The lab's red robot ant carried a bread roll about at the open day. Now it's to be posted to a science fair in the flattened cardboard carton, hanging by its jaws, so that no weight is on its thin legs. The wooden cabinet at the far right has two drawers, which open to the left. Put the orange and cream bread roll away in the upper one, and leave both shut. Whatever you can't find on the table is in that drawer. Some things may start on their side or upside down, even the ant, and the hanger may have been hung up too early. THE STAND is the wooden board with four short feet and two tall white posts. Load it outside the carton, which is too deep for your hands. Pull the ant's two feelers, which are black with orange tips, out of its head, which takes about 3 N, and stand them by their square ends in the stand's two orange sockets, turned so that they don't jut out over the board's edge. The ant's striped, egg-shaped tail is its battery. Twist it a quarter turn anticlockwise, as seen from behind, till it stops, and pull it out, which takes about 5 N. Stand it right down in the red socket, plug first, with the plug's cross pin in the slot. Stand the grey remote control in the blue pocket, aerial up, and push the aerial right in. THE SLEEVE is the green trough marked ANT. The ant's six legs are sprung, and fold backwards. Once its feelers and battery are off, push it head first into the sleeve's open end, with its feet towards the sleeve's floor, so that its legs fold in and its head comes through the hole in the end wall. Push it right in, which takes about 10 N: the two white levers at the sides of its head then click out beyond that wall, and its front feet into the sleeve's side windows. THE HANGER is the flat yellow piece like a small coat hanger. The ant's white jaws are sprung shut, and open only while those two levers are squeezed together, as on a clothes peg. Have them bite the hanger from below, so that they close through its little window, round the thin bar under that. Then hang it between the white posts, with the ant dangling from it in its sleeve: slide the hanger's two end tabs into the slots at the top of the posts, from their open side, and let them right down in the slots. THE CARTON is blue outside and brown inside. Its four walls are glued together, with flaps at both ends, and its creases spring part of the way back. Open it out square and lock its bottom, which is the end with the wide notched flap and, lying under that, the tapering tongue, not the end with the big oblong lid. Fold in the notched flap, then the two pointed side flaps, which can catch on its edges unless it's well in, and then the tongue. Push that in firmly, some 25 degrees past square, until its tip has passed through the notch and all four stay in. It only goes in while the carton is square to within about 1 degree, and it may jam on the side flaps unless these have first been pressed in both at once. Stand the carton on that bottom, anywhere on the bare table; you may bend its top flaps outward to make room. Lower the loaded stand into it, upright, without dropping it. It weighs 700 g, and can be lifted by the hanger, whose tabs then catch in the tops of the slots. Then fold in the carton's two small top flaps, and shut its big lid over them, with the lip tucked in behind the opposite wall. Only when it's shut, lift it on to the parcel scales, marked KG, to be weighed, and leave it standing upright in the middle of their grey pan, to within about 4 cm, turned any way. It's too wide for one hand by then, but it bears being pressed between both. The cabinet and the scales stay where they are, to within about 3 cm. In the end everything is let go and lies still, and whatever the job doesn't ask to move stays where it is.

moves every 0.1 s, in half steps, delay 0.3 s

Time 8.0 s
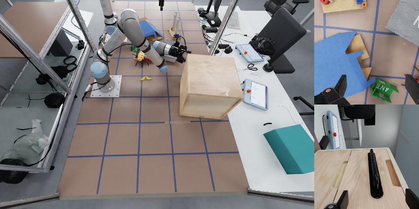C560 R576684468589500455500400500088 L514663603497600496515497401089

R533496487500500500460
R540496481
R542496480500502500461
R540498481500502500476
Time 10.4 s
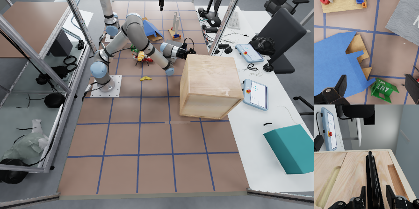C560 R591682461589500455500400500036 L514663603497600496515497401089

R506500495
R506500495
R506500495
R508502494
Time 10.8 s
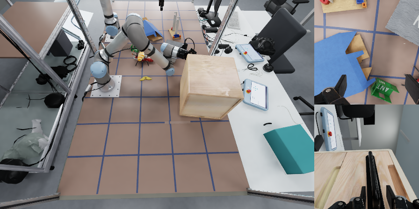C560 R592682461589500455500400500036 L514663603497600496515497401089

R507502497
R505502497
R504500498
R501500497498502501464
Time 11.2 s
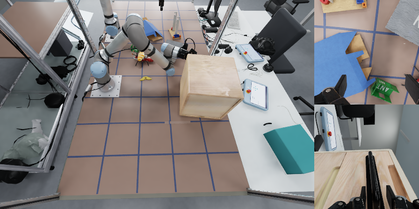C560 R593682460589500455500400500036 L514663603497600496515497401089

R501500497498502501464
R501500497498502501464
hold
R500500500500500500477
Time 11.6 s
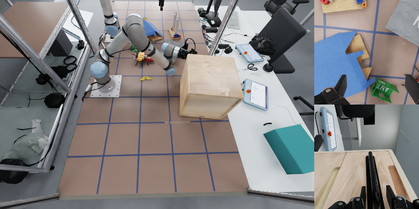C560 R594682460589500455500400500036 L514663603497600496515497401089

R500500500500500500488
R500500500500500500488
R500500500500500500488
hold
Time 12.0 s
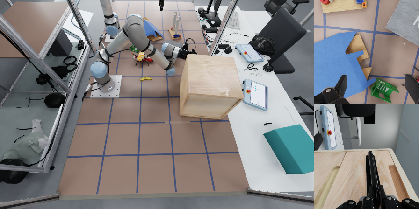C560 R594682460589500454500400501012 L514663603497600496515497401089

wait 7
R501500513
R503500525
R504500536
R503500545
R503500549
R504500551
R504500551
R503500545
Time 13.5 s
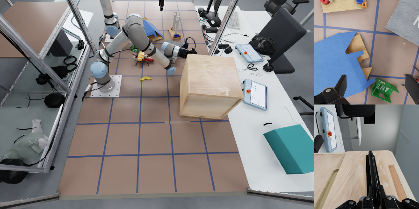C560 R594682463589500454500400501012 L514663603497600496515497401089

R503500545
R503500545
R504500547
R505500548
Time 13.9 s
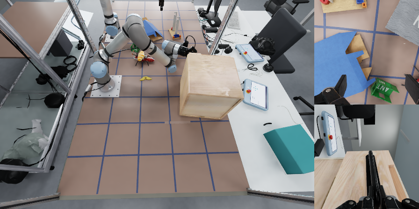C560 R594683469589500454500400501012 L514663603497600496515497401089

R504500551
R504500551
R504500551
R504500542
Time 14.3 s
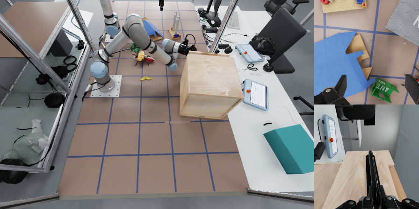C560 R595683474589500454500400501012 L514663603497600496515497401089

R505500544
R503500545
R504500547
R505500548
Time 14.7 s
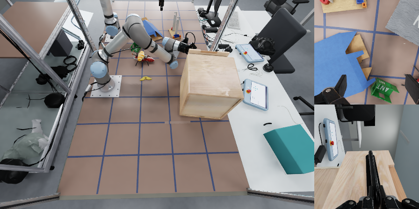C560 R595683480589500454500400501012 L514663603497600496515497401089

R504500551
R504500551
R504500551
R505500544
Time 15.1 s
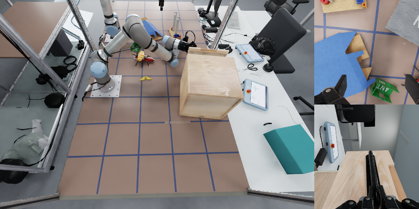C560 R596683485589500454500400501012 L514663603497600496515497401089

R505500544
R505500544
R504500547
R505500548
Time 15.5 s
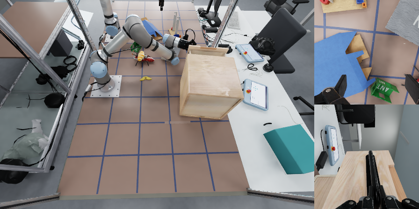C560 R596683491589500454500400501012 L514663603497600496515497401089

R505500548
R506500550
R506500550
R504500542
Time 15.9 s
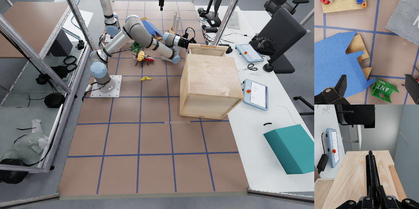C560 R597683496589500454500400501012 L514663603497600496515497401089

R504500542
R505502544
R504502547
R505502548
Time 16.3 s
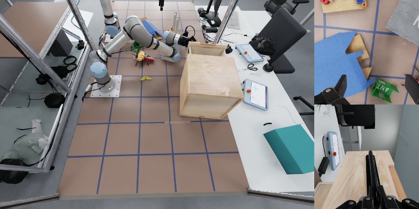C560 R597683502589500454500400501012 L514663603497600496515497401089

R505502548
R506500550
R506502550
R504502542
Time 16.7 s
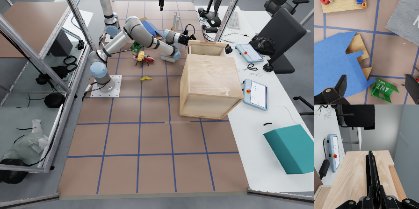C560 R598683507589500454500400501012 L514663603497600496515497401089

R504502531
R502500519
R501502511501498502523
R501502506501498502523
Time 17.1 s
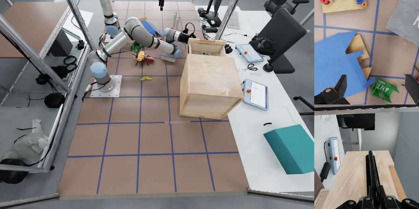C560 R598683513589500454500400501012 L514663603497600496515497401089

R502502504500498500523
R501500502500498500523
R500498500500500500516
hold
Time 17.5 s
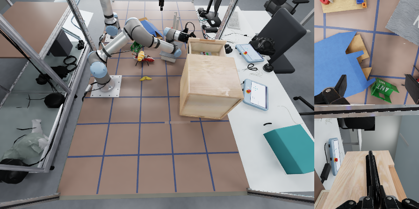C560 R599683515589500454501400501016 L514663603497600496515497401089

hold
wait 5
R491500504
R483500510
R476500514
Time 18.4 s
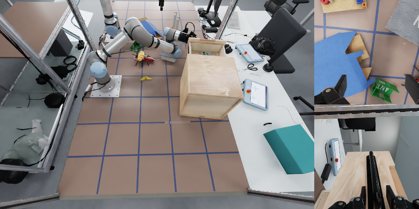C560 R599683515589500454501400501035 L514663603497600496515497401089

R472500515
R472500515
R474500515
R477502513
R479502512
